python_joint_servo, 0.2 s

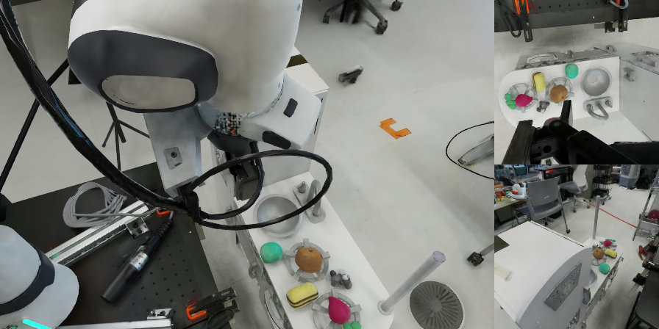R joints 1 -26 -12 -140 11 112 -15, 402 -30 608, 1 28 -96, -2 96 27, 89. Camera 312 -354 1029, 21 58 -78, 94 -34 0
arm.servo_j([0.015, -0.456, -0.214, -2.443, 0.187, 1.963, -0.267])
arm.gripper.move(0.089)

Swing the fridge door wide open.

arm.servo_j([0.017, -0.403, -0.176, -2.400, 0.166, 1.956, -0.203])
